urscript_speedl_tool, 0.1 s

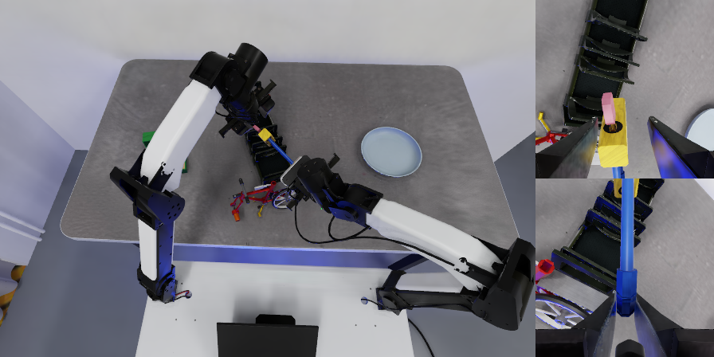R 83 669 365, -25 65 71, 71 -38 60, 12. L -32 588 470, 22 92 32, 74 -37 56, 39. Camera 852, -1 89 46, 100 1 0

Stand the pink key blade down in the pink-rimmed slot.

speedl(in_tool([0.000, 0.000, 0.000, 0.00, 0.00, 0.00]), a=5) # right
rq_move(255) # right
speedl(in_tool([0.000, 0.000, 0.000, 0.00, 0.00, 0.00]), a=5) # left
rq_move(132) # left
